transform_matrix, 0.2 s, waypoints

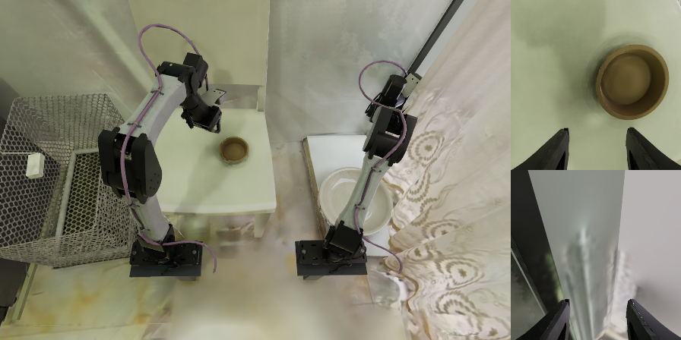R 575 -601 419, 57 -79 -24, -81 -58 -1, 37. L 346 115 507, 8 -27 -96, -49 -85 19, 38. Camera -172 -3 1232, 46 -2 -89, -1 -100 2
right matrix: 0.127 -0.815 0.566 0.575 -0.201 -0.580 -0.790 -0.601 0.971 -0.014 -0.237 0.419; gripper: 0.037
left matrix: 0.868 -0.489 0.084 0.346 -0.454 -0.850 -0.267 0.115 0.202 0.193 -0.960 0.507; gripper: 0.038

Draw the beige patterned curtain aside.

right matrix: 0.093 -0.906 0.413 0.562 -0.185 -0.424 -0.887 -0.683 0.978 0.006 -0.207 0.396; gripper: 0.038
left matrix: 0.869 -0.489 0.069 0.344 -0.457 -0.849 -0.266 0.114 0.189 0.200 -0.961 0.507
